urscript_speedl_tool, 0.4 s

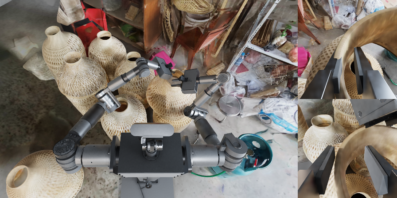R 183 861 607, -80 54 26, 23 -12 97, 32. L 190 881 720, 74 62 28, 35 1 -94, 11. Camera 1736, 2 87 49, 100 -2 0

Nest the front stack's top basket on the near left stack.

speedl(in_tool([0.018, 0.004, -0.052, -0.01, 0.12, 0.00]), a=5) # right
rq_move(64) # right
speedl(in_tool([0.000, 0.000, 0.000, 0.00, 0.00, 0.00]), a=5) # left
rq_move(255) # left
